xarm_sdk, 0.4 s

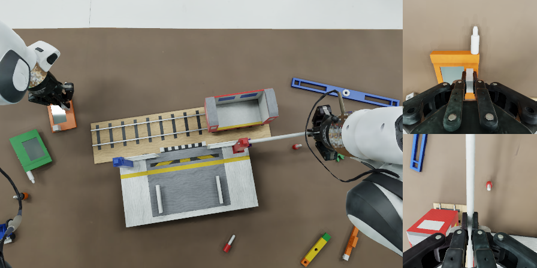R 565 -279 176, 18 1 -98, -97 -15 -18, 8. L 676 430 27, -21 -7 -97, 23 -97 1, 13. Camera 454 15 873, 15 -1 -99, 0 -100 1
right.set_servo_cartesian([565.4, -279.0, 176.2, -169.8, -0.8, -81.5])
right.set_gripper_position(74)
left.set_servo_cartesian([676.0, 430.4, 26.7, 179.2, 12.9, 13.2])
left.set_gripper_position(129)

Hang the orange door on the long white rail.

right.set_gripper_position(4)
left.set_servo_cartesian([675.1, 429.6, 48.9, 179.2, 12.8, 13.3])
left.set_gripper_position(2)
